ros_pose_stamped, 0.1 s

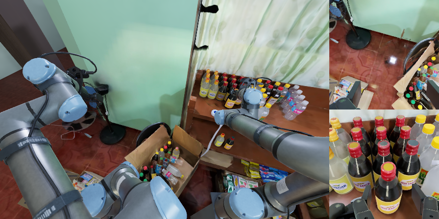R 629 -476 628, 78 -27 -57, -32 -95 0, 57. L 376 395 746, 48 0 -88, 2 -100 1, 88. Camera -109 41 1237, 68 -1 -74, 1 -100 3
right_pose: {position: {x: 0.6289, y: -0.4756, z: 0.6282}, orientation: {x: 0.875, y: -0.145, z: 0.456, w: 0.077}}
right_gripper: {position: 0.0575}
left_pose: {position: {x: 0.3758, y: 0.3949, z: 0.7457}, orientation: {x: 0.969, y: 0.010, z: 0.246, w: 0.002}}
left_gripper: {position: 0.0876}

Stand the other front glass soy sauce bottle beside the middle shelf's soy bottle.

right_pose: {position: {x: 0.6554, y: -0.4834, z: 0.6156}, orientation: {x: 0.874, y: -0.146, z: 0.457, w: 0.077}}
right_gripper: {position: 0.0576}
